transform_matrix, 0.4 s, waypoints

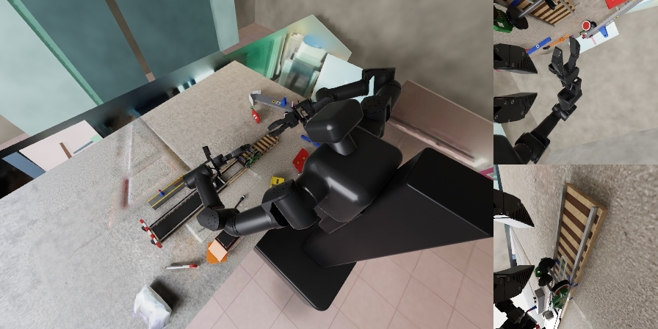R 416 -165 112, 49 65 -59, -65 72 26, 61. L 397 59 180, -28 -95 14, -37 24 90, 30. Camera -38 468 996, 38 -36 -85, -70 -71 -1
right matrix: -0.586 -0.648 0.487 0.416 -0.255 0.718 0.648 -0.165 -0.769 0.256 -0.586 0.112; gripper: 0.061
left matrix: 0.887 -0.367 -0.280 0.397 -0.201 0.240 -0.950 0.059 0.416 0.899 0.139 0.180; gripper: 0.030

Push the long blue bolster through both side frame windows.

right matrix: -0.912 -0.174 0.372 0.346 -0.066 0.956 0.284 -0.265 -0.405 0.235 -0.884 0.112
left matrix: 0.888 -0.366 -0.277 0.397 -0.200 0.236 -0.951 0.058 0.414 0.900 0.136 0.180; gripper: 0.031
